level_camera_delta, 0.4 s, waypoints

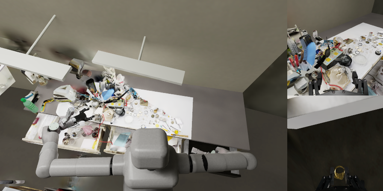R 482 1520 236, -21 97 9, 40 0 92, 23. L -405 1153 507, 73 31 60, 63 0 -77, 68. Camera 1357, 0 87 50, 100 0 0

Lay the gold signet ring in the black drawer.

R498515503500499501521 L500500500500500500501
